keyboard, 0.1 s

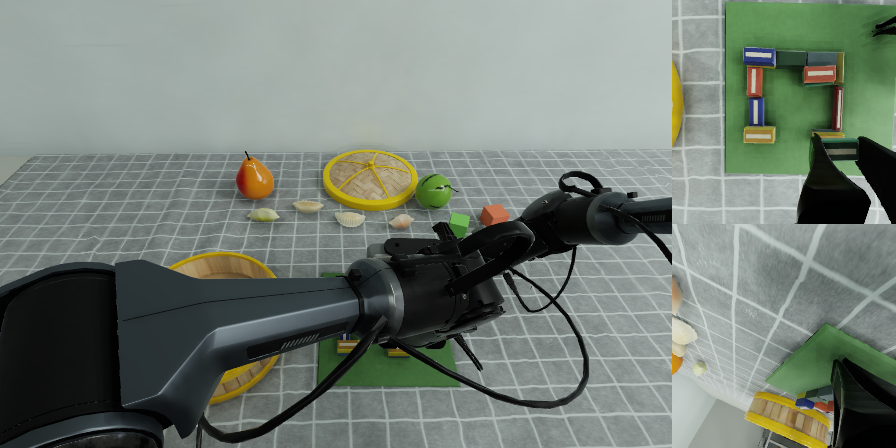R 152 488 380, -60 79 9, 31 34 -89, 0. L 90 444 260, -3 95 32, 100 3 1, 31. Camera 507, 0 68 73, 100 0 0

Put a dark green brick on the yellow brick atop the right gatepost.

R> a1 r2 w1 L> x5
